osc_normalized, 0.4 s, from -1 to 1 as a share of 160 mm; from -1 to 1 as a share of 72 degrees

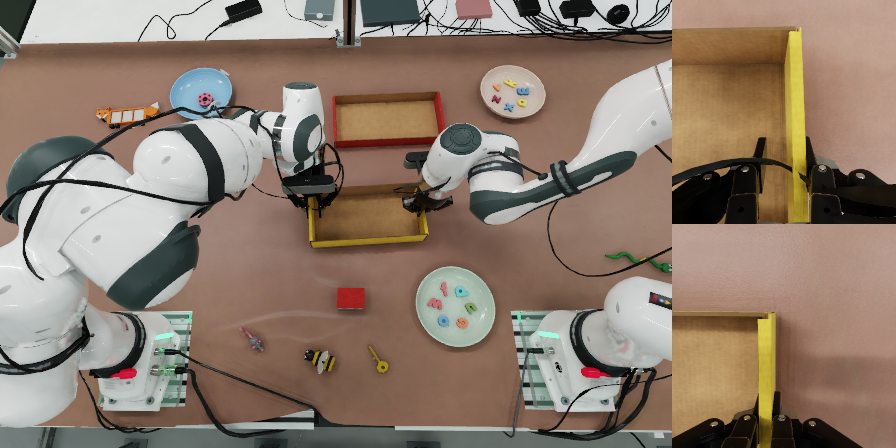R 334 -193 32, -1 1 -100, 5 -100 -1, 10. L 333 104 38, -48 -1 -88, -3 100 0, 30. Camera -12 26 938, 33 2 -94, -1 -100 -2

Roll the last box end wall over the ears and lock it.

[0.000, -0.002, 0.003, 0.000, 0.000, 0.000, 1.00, -0.002, 0.003, 0.000, 0.000, 0.000, 0.000, 0.32]
